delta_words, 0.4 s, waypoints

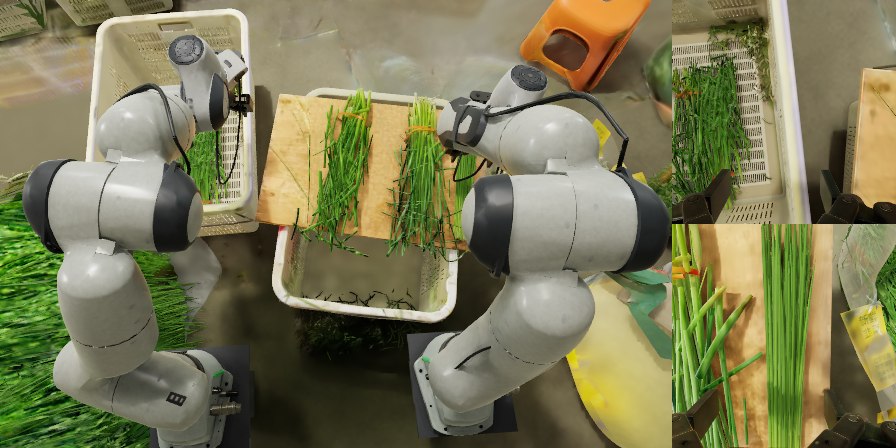R 335 1082 532, -3 100 1, 99 3 -13, 87. L -282 1082 675, 3 98 22, 100 -3 -2, 75. Camera 1526, 0 95 32, 100 0 0

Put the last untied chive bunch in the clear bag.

R right 8 down 1 away 2 tipnear 1 cw 1 tipright 1 close 1 L right 126 up 26 near 65 tipnear 2 cw 7 tipleft 1 open 7
